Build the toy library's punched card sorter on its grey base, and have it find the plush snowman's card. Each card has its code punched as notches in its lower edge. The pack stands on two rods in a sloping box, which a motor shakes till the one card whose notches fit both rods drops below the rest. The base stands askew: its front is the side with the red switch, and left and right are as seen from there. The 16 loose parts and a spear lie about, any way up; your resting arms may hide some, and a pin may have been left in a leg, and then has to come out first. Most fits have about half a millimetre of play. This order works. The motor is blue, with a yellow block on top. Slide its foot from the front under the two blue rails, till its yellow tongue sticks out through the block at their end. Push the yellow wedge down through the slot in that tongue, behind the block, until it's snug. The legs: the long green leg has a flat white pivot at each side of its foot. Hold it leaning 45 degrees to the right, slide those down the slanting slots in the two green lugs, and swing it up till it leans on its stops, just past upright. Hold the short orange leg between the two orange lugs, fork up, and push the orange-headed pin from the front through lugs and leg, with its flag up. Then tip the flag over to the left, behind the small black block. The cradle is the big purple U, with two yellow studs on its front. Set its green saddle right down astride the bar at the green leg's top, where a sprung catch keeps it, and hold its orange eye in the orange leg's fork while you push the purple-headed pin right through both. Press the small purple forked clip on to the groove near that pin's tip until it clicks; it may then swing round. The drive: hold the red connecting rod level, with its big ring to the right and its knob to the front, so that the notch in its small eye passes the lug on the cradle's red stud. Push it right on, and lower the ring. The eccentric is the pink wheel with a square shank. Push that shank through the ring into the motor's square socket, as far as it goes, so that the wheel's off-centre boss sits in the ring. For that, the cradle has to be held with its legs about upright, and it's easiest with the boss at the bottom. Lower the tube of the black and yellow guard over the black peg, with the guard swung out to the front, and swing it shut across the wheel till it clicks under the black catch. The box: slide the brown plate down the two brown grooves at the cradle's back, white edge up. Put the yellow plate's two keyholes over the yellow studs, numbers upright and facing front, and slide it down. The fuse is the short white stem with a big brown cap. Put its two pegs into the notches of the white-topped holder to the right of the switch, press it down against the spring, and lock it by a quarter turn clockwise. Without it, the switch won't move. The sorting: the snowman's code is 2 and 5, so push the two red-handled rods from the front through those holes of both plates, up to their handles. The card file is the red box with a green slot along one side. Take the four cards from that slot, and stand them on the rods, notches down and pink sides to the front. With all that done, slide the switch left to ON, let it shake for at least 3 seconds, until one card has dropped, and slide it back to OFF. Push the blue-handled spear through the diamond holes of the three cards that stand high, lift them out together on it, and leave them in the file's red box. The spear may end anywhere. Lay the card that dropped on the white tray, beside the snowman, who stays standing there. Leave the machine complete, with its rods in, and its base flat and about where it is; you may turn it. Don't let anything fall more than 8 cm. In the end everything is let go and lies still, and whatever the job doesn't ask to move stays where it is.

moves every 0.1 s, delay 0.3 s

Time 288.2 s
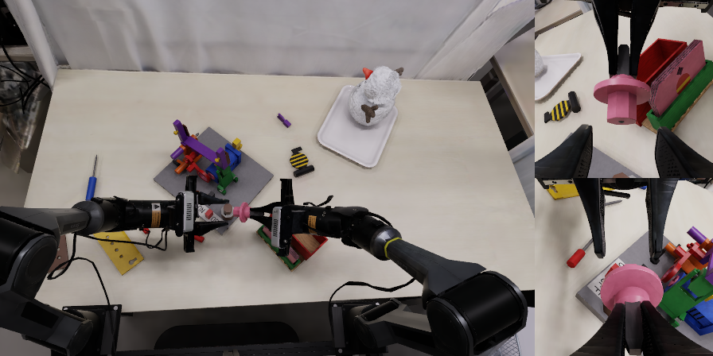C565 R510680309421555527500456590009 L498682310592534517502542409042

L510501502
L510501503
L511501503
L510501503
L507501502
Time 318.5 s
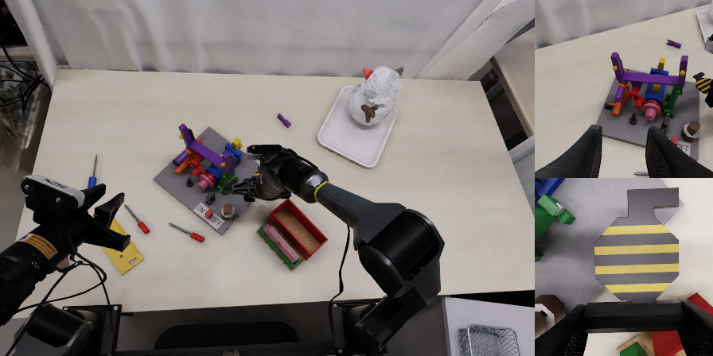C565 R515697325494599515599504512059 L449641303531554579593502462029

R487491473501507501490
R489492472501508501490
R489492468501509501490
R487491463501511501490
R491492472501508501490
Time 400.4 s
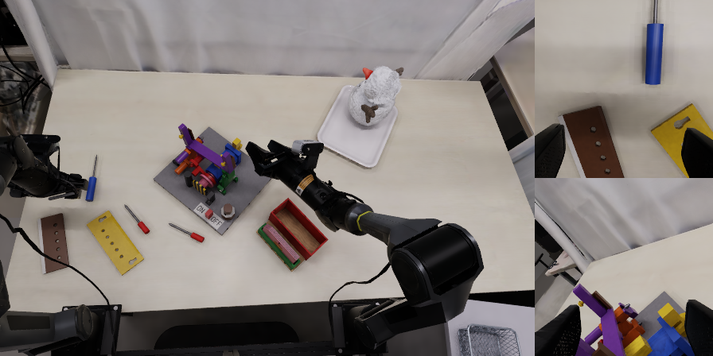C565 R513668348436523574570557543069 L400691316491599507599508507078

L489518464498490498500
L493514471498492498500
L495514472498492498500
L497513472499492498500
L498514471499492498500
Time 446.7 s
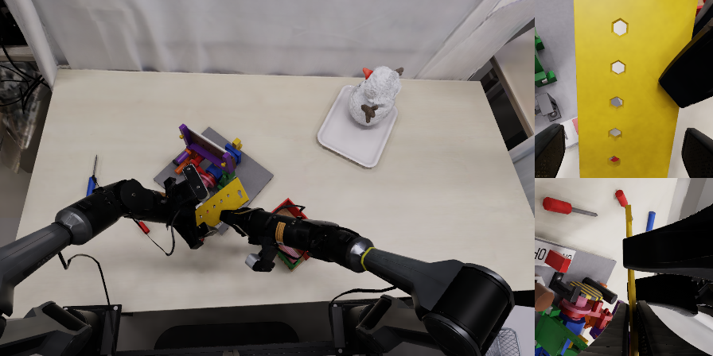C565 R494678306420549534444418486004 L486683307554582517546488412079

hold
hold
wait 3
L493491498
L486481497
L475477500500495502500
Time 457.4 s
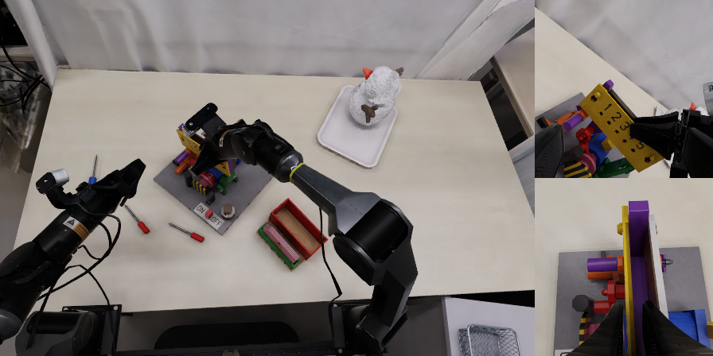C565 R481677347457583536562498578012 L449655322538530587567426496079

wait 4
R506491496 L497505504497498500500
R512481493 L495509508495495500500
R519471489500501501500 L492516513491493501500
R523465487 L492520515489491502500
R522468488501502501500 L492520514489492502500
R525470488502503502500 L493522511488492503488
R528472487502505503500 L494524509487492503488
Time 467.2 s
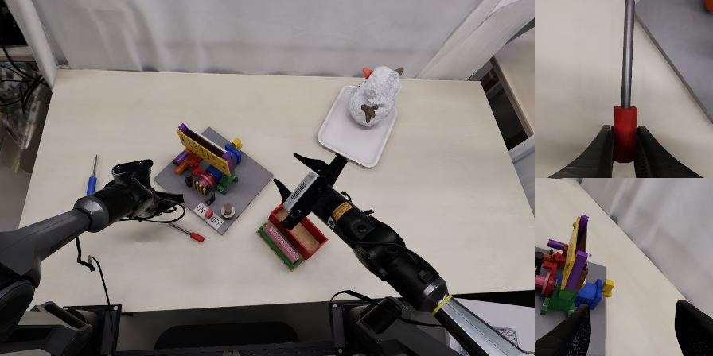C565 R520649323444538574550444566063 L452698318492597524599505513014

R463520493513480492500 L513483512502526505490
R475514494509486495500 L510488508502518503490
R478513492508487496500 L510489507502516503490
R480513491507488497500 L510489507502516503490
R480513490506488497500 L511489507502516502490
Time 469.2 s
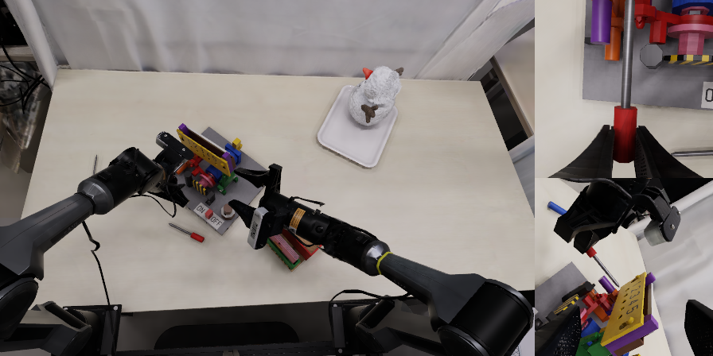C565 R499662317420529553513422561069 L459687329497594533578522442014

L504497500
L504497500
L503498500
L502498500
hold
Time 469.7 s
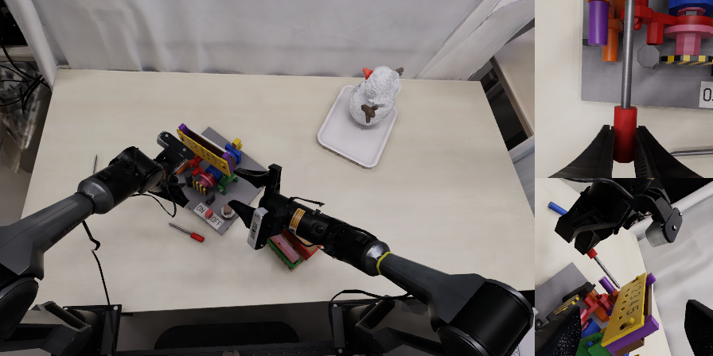C565 R499662317420529553513422561069 L460687329498594533578522442014

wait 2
L501500503
L501500506499500499490
L502500507
L502501507499500498490
L500501505
L498502503
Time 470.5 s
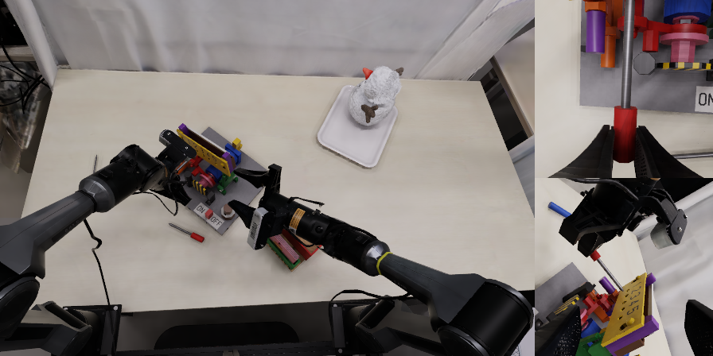C565 R499662317420529553513422561069 L462686330500595533578521440014

L498502502
L498502502
L498502502
L498502502
L498501502
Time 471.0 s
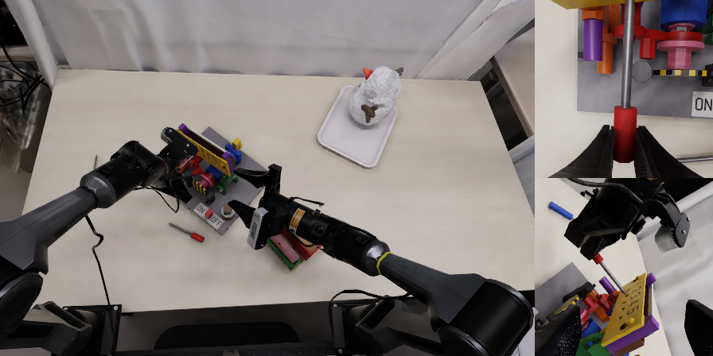C565 R499662317420529553513422561069 L462686330501595532578519440014

L499500502
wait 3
L501500502
L502500503499500499490
L504500503
L504500502
L504500501
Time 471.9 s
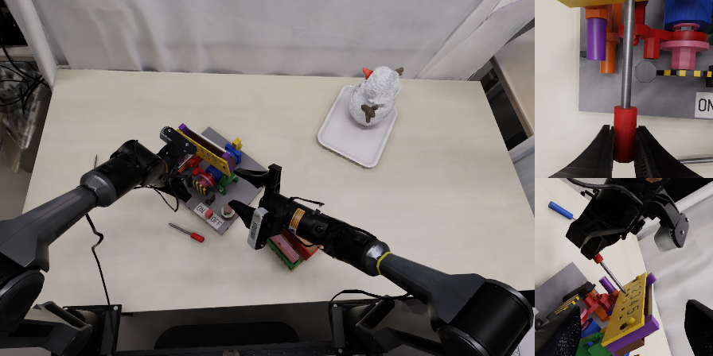C565 R499662317420529553513422561069 L462686331501595532578519441014

L503500501
L503500502
L504499503
L504499503
L505499504
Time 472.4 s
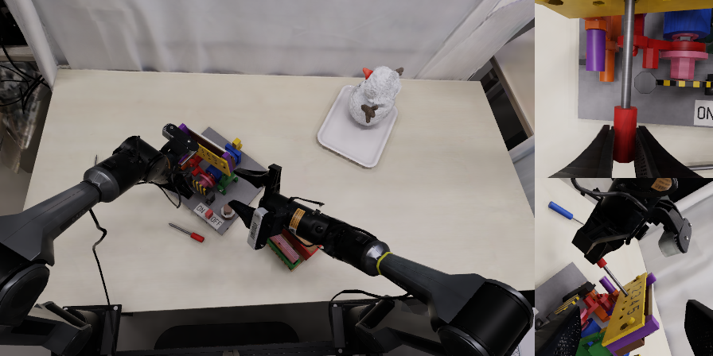C565 R499662317420529553513422561069 L463687333502595531578518441014

L503499502
hold
hold
hold
hold
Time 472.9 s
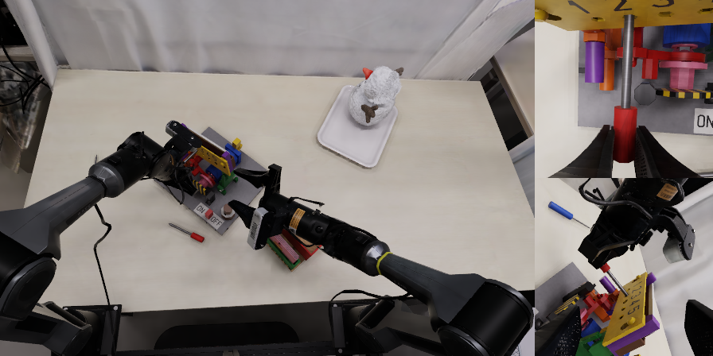C565 R499662317420529553513422561069 L465686335502595531578518440014

hold
hold
hold
L502500501
L503500504
L504500504
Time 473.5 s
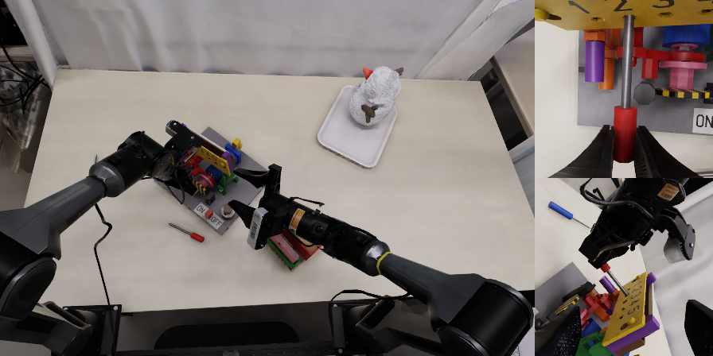C565 R499662317420529553513422561069 L465686335502595531579518441014

L504500504
L503500504
L503500504
L503500504
L503500504
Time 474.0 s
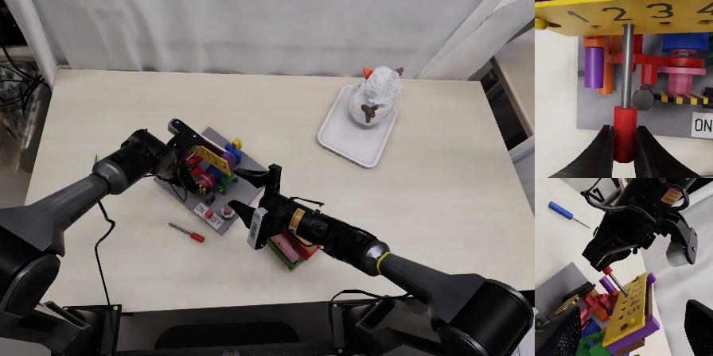C565 R499662317420529553513422561069 L466686336501595531579518441014

L505500506
L506500508
L508500509
L508499509
L508499509
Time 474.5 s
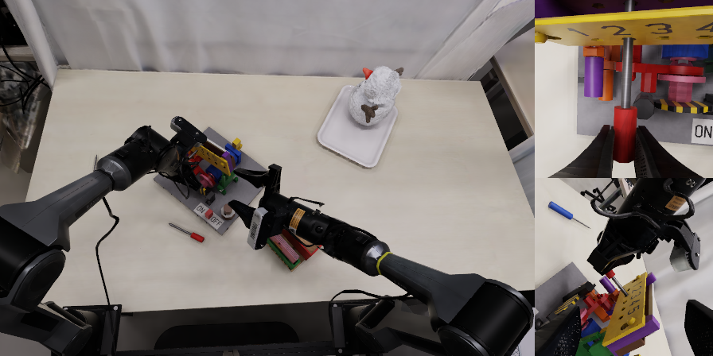C565 R499662317420529553513422561069 L467686338501595531579518441014

L507499509
L507500509
L508500509
L506499506
L505500505
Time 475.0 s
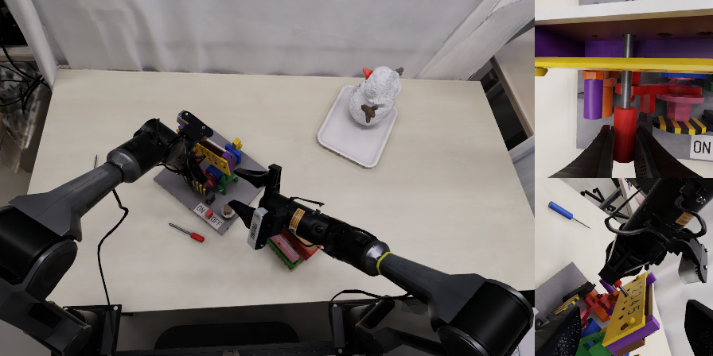C565 R499662317420529553513422561069 L471686342501595531579518441014

L505500506
L504500505
L504500505
L503500504
L504500504
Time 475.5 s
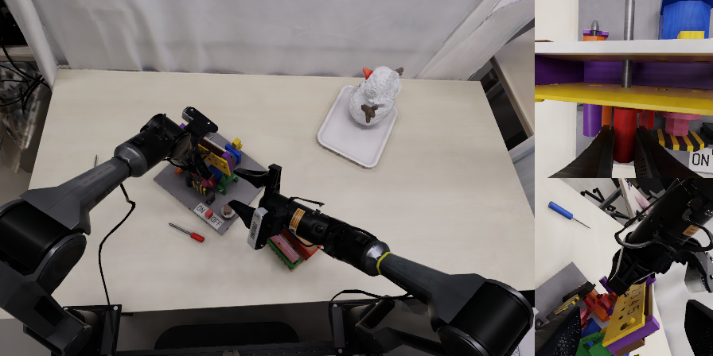C565 R499662317420529553513422561069 L472686344501595531579518441014

L504500504
L503500503
L502499502
L502500502
L502500502
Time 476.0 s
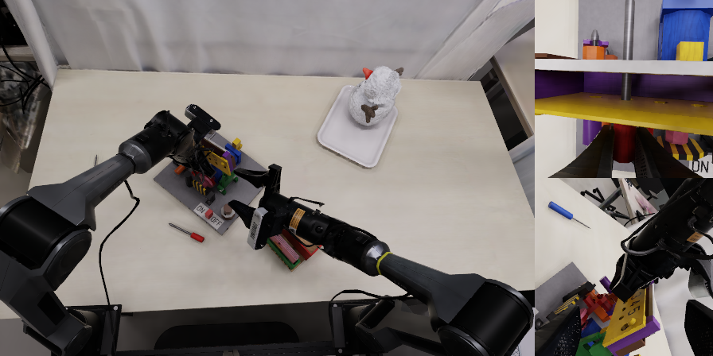C565 R499662317420529553513422561069 L473686346501595530579518441014

L502500502
L502500502
L501500502
L501500502
L501500502
L501500502
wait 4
L501500501501500499514
L501500501501500499514
L501500501500500499510
L497501497
L496501495
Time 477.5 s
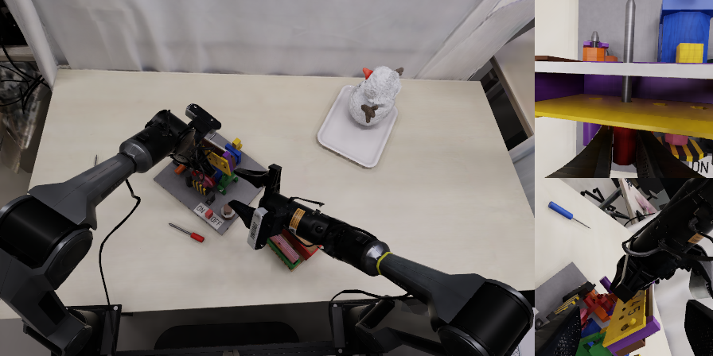C565 R499662317420529553513422561069 L475686347503595532579518441026

L496501495
L497501495
L498501497
hold
hold
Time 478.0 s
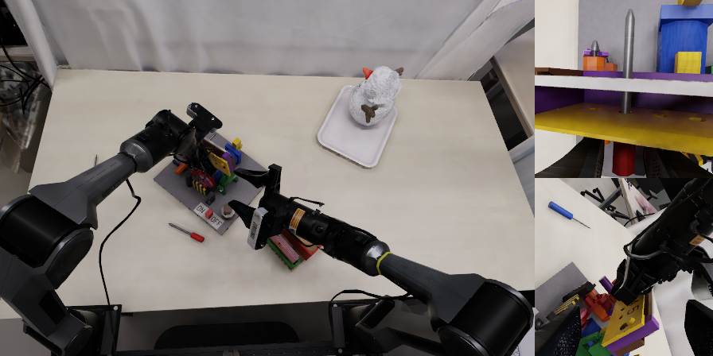C565 R499662317420529553513422561069 L474686346502595531579518441026

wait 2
L499489497
L499479494
L496466490502499498500
L494458489504499497500
L494461489504499497500
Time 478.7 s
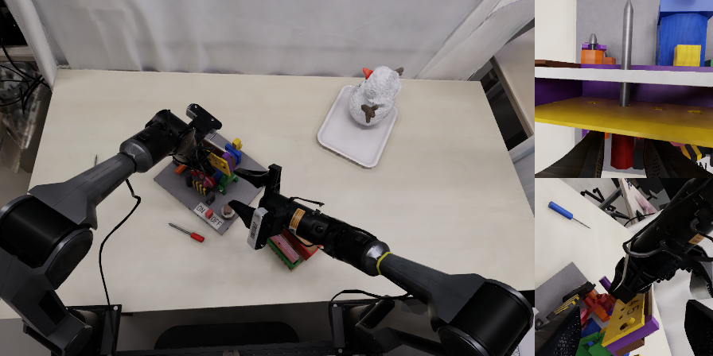C565 R499662317420529553513422561069 L473683345501595530579517441026

R499503502498501499500 L491464486505498495500
R497505504496502499500 L488465483507497493500
R495506506494503498500 L485464481509496492500
R495503506495503499500 L490475488507497494500
R493504508493504499500 L490476487508497493500
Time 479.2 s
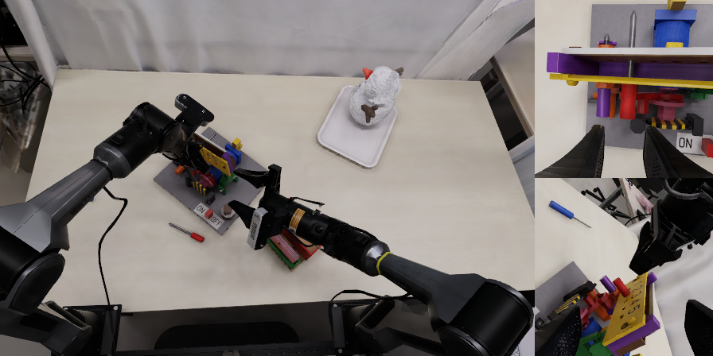C565 R499663317421531553512423563069 L471669340506593536581517443026

R491506510491505498500 L487475483509496491500
R489509511489506498500 L484470479511496490500
R492506509492504499500 L489476486508496492500
R491507507492505498494 L489478485509496492500
R489509507490506498494 L486479480510496491500
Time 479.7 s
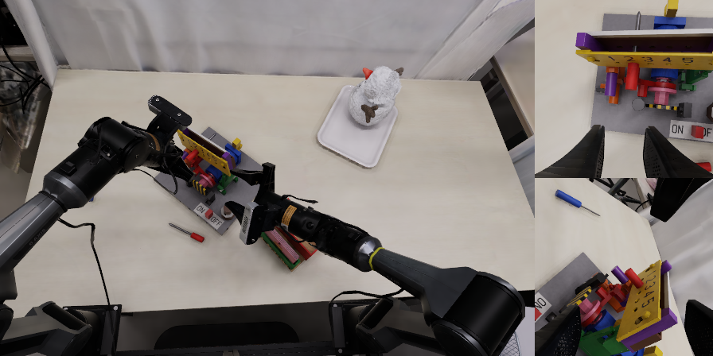C565 R496667319425540553513430570069 L465657331513588546584515448026

R487511508488507497500 L482475474512496489500
R491507506491505498500 L488481483509497492500
R492509504490505497494 L488483482509496491500
R490513502488506496494 L486484478511496490500
R489515501487506495500 L483484474512496489500
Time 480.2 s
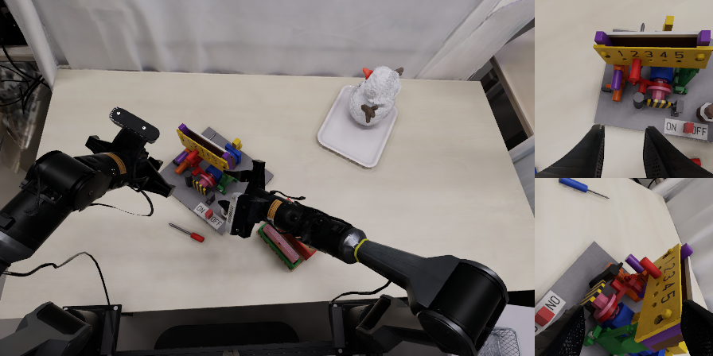C565 R493672321432551552515439578064 L459648322520579558587512453026

R488517499486507494493 L482485471513496488500
R487518498485508493493 L482487469514495487500
R489514499488507494500 L487490477512496490500
R489515498488508494493 L489493481511497491500
R488517497485509494493 L489494483511497491500
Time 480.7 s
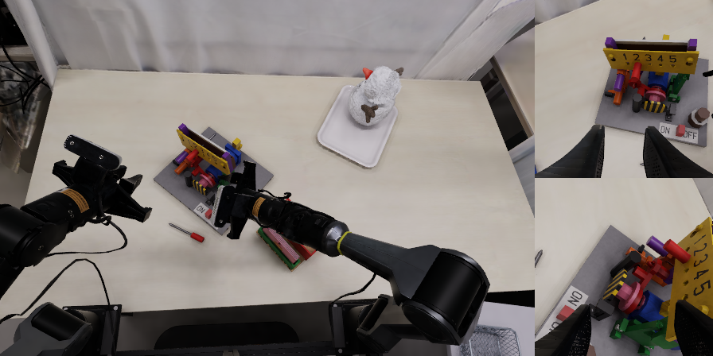C565 R489680320441565548519454587052 L452643310527566570591507459026

R487521493483510493490 L492497489508498494500
R488524489483510492493 L496497496504498496500
R489525485483511491500 L500496501502499498500
R490526483482511490500 L500497502
R491525480482511489500 L500497502
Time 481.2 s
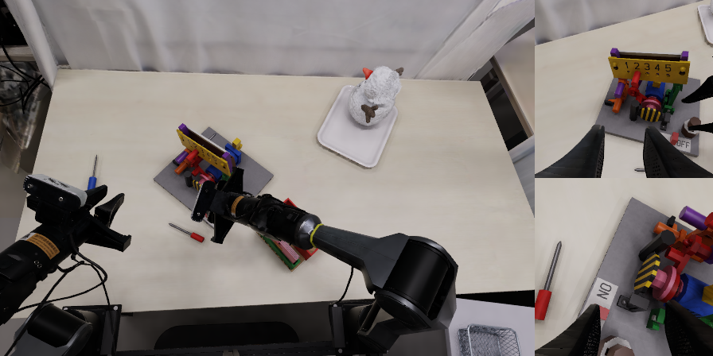C565 R485689317455580539526471592040 L448641302530555578593503462026

R493523479483510490500 L500497502
R495515483488508493500 L501497502
R496511486490506494500 L500498502
R496509488492505495500
R496508489493504495500
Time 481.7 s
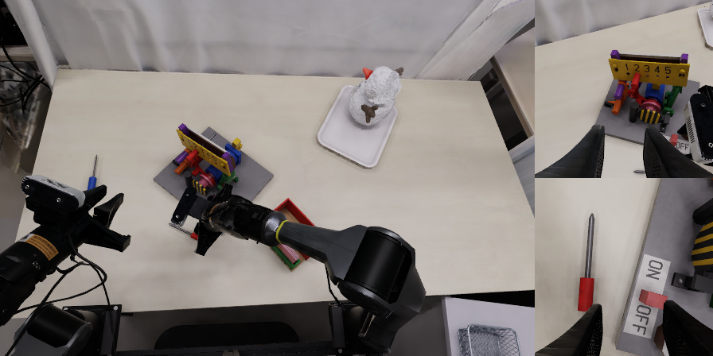C565 R483700308473593523535487593040 L449641303530554578593502463026

R496506490494504496500
R497503494496503497500
R497502495496502498500
R497502495497502498500
R496502494497502497500
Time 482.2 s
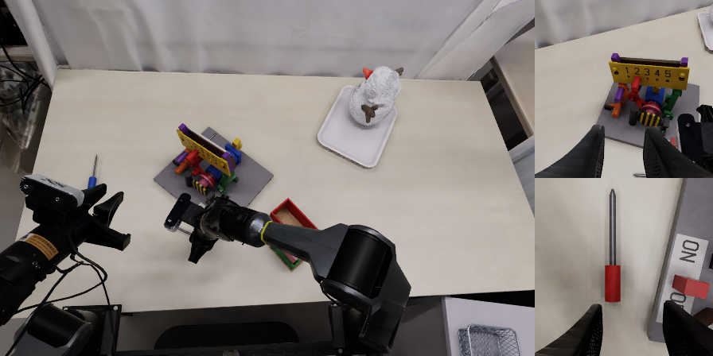C565 R482704303481597515540494591040 L449641303530553579593502463026

R496503494496502497500
R497502495497502498500
R498500498
R498498500
R498497501
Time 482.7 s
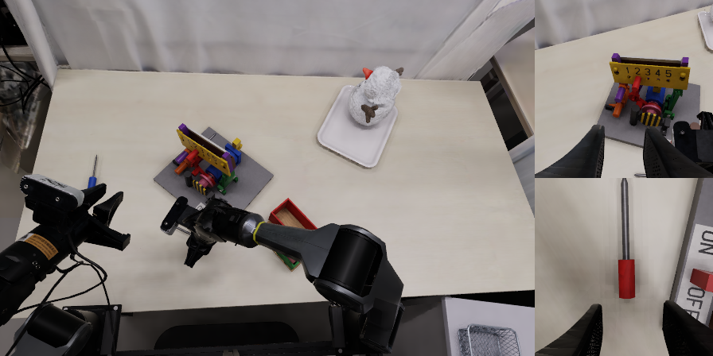C565 R482706301485598511542496591040 L448641303530553579593502463026

R498497502
R497497502
R498498502
hold
hold
hold
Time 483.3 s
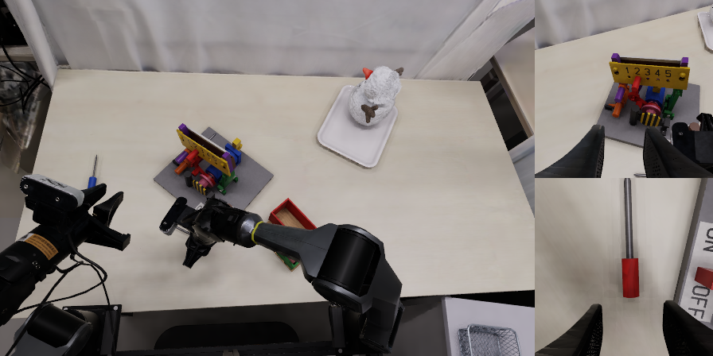C565 R481705301485598510542497591040 L449641303530553579593502463026

R498509503
R497515504
R496517505
R495515506
R495512505
R495510505
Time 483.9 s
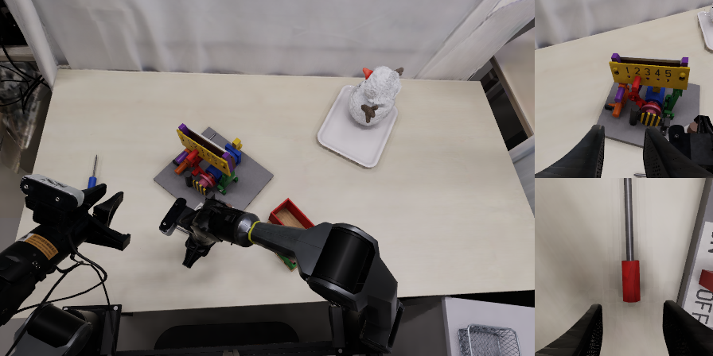C565 R481710301487599509542497591040 L449641303530554579593502463026

R495507504
R496506504
R496507504
R496507504
R496506504
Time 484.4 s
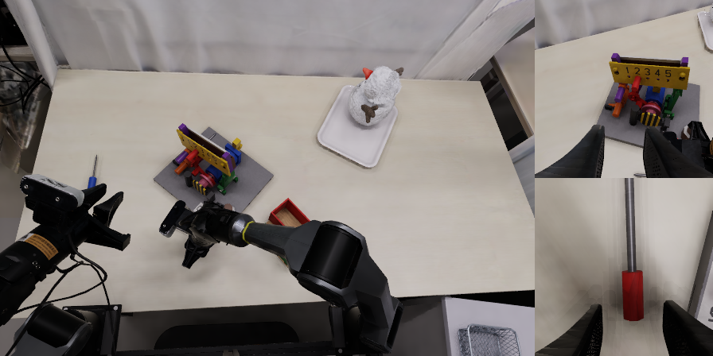C565 R480714301487599509542497591040 L449641303530554579593502463026

R497503504
R497501504
R497500503
R498499503
R498499503
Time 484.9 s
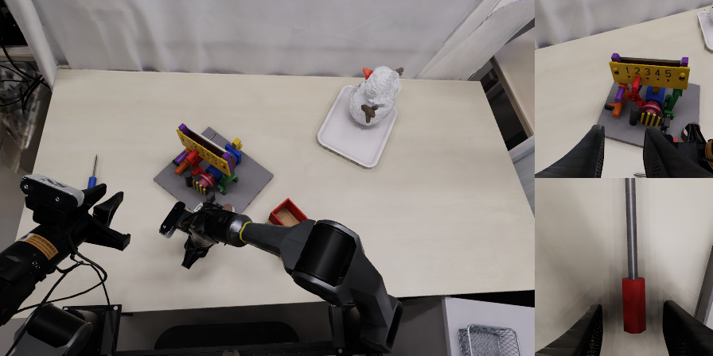C565 R480716301487599509542497591040 L449641303530554579593502463026

R498499503
R499499503
R500500502
hold
hold
hold
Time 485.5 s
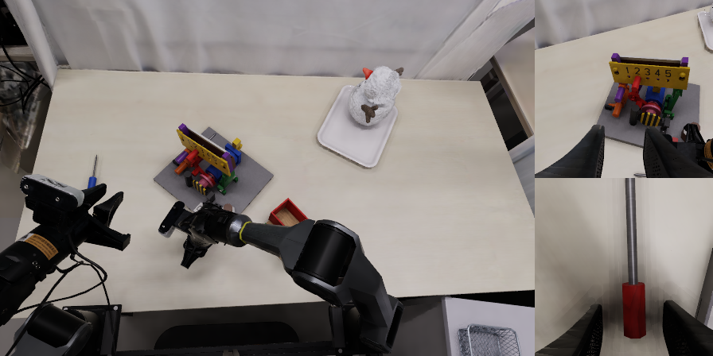C565 R479716302485598510542497591040 L449641303530554579593502463026

hold
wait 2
R500500500500500501461
R500500500500500500461
R501500499500500500476
R501500499500500500488
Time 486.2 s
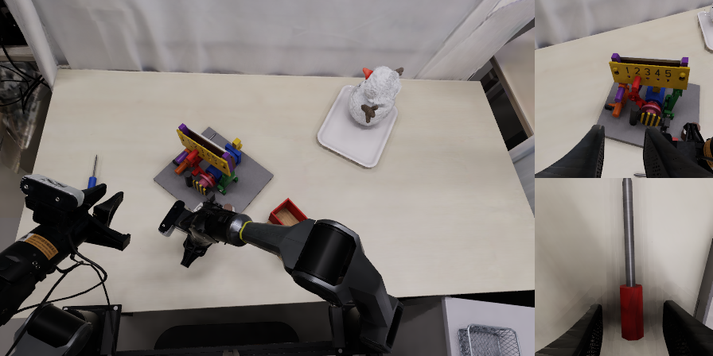C565 R479716302485598510542497590024 L449641303530554579593502463026

R501500499500500500488
R501500499500500500488
hold
hold
hold
hold
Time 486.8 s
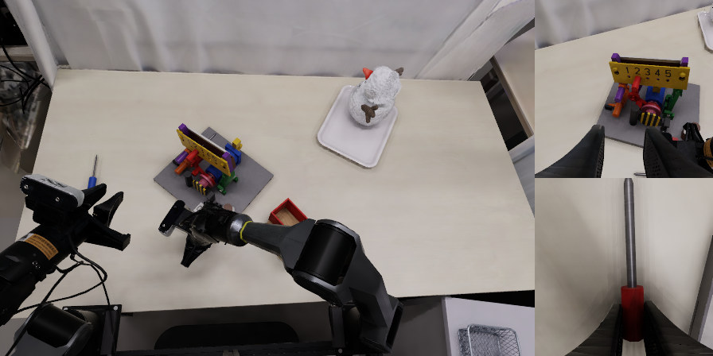C565 R479716302485598511542497590013 L449641303530554579593502463026

R500488499 L503504502497500499500
R500475500499500499490 L505508504494501499500
R490471495498505505490 L510514507489501497508
R478470492496509512490 L514516509485502496508
R469476490495513517490 L517517512483502493518
R466481491495516520490 L518517514482503491515
R467484492495517520490 L519514517483503488522
